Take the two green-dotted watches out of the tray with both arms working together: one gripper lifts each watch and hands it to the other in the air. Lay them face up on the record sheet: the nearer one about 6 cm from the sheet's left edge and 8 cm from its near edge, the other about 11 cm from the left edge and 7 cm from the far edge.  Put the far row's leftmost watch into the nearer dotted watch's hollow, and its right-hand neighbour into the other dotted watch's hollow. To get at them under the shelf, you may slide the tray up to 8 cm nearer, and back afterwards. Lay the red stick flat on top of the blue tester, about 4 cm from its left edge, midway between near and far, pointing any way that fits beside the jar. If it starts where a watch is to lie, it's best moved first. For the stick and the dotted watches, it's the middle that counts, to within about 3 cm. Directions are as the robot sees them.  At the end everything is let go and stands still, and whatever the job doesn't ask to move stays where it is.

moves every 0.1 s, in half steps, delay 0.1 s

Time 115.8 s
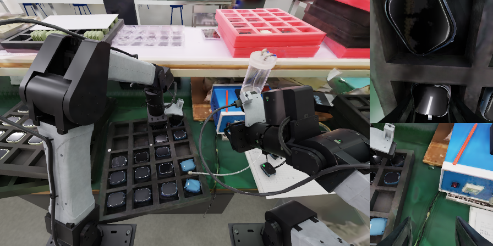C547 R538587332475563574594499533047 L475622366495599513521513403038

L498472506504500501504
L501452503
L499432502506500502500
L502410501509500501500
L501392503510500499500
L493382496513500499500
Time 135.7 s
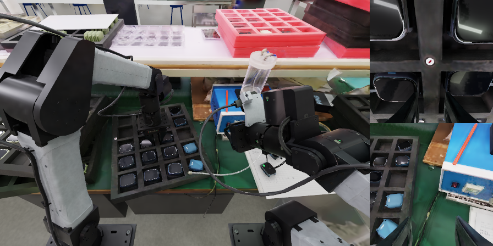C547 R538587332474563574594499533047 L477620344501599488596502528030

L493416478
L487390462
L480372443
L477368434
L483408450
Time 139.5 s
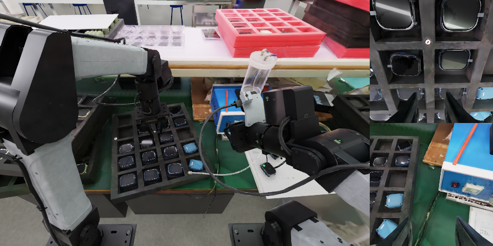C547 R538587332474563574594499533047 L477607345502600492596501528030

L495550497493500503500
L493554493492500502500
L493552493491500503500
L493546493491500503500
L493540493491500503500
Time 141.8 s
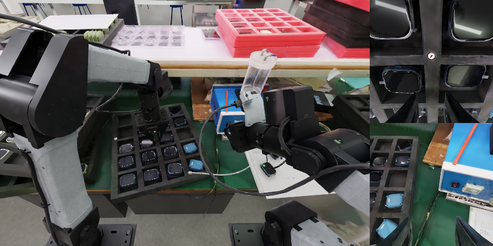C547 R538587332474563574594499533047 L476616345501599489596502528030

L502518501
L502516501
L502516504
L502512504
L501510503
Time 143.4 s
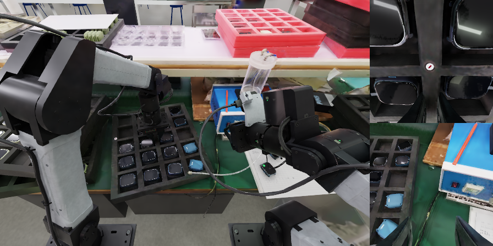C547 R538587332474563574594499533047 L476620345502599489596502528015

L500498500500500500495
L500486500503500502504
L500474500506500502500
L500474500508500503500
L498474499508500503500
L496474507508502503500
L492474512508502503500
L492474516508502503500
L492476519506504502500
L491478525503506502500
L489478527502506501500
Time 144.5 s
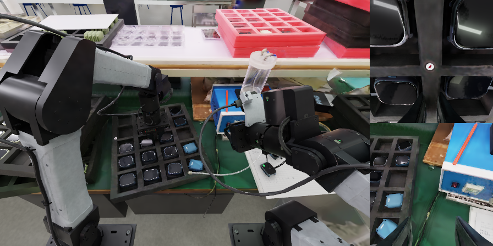C547 R538587332474563574594499533047 L476620345501599489596502528015

L492480523
L494478516
L496478509
L497478508
L497478508
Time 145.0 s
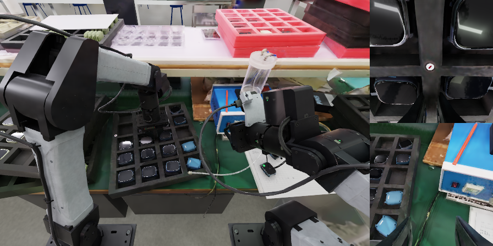C547 R538587332474563574594499533047 L475620348501599488597502526015

L497478508
L500480507
L502482508
L501486510
L501490510506500502500
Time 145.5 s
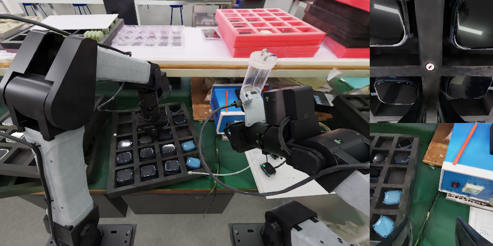C547 R538587332474563574594499533047 L475618348501599487597502525015

L501492510507500500500
L502492508507500500500
L502494508507500500500
L502494508506500502500
L500494507506500502500
L500494507
L497494508
L498494506
L498494503
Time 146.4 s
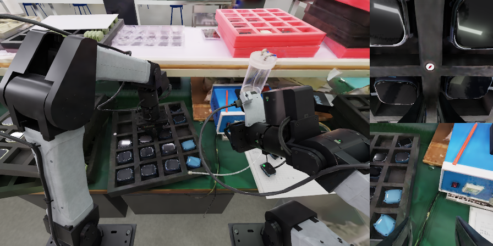C547 R538587332474563574594499533047 L475618348501599488597503526015

L499494502
L499494502
hold
hold
L501506498
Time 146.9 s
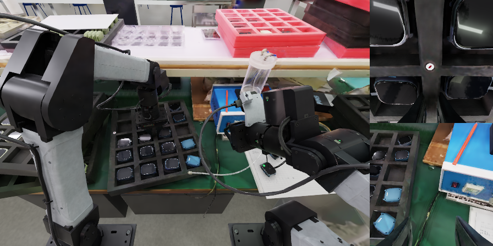C547 R538587332474563574594499533047 L475617349500599490597502526015

L500512500
L500516500497500498500
L501518498
L502518497
L502518497
L502518494
L502518494
L502518494
L502518494
L502516494
L502514494
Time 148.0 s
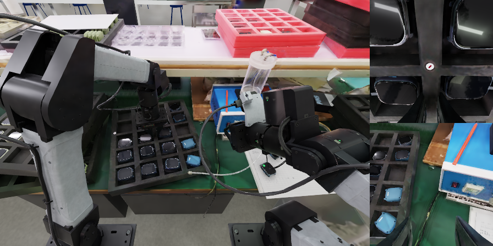C547 R538587332474563574594499533047 L475618349500600491596502526015

L502512494
L502508494
L501504496
L501500496
L501500496
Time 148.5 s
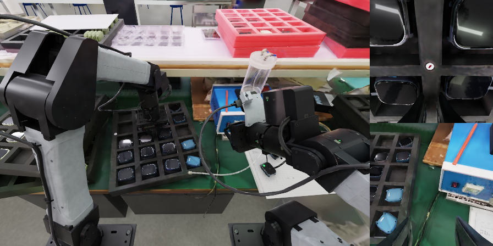C547 R538587332474563574594499533047 L475619349501599490597502526015

L502500494
L501500496
L502500494
L502500494
L500500493
L500500493
L499500494
L499500494497498501516
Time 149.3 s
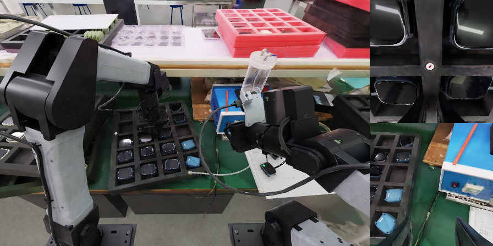C547 R538587332474563574594499533047 L475619349501600490597502524015

L499500494497498501516
L501500496497498501510
hold
L502502504
L501502506
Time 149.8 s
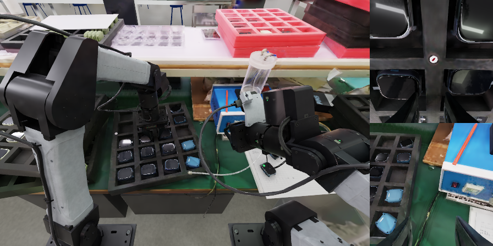C547 R538587332474563574594499533047 L475619348500599488597503525030

L502476501
L501450498
L494420477
L485396454
L478380432
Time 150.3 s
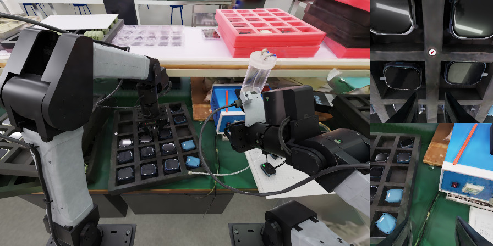C547 R538587332474563574594499533047 L474613348500599489597502526030

L475378426
L482420445
L488460463
L493492478493500503500
L496500488
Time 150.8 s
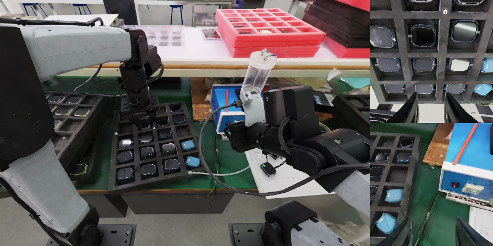C547 R538587332474563574594499533047 L471595339501600491597501526030

L497502493
L498502496
hold
hold
hold
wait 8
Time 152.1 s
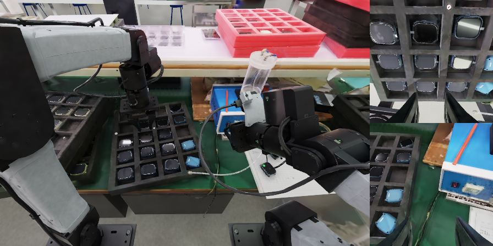C547 R538587332474563574594499533047 L471595338501599489597502526030

hold
hold
hold
hold
hold
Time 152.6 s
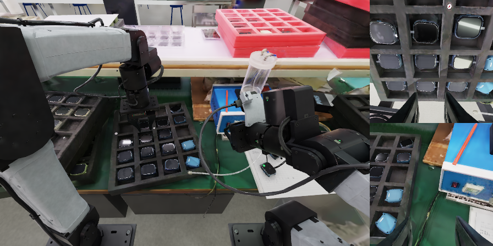C547 R538587332474563574594499533047 L471596338501599489597502526030

done
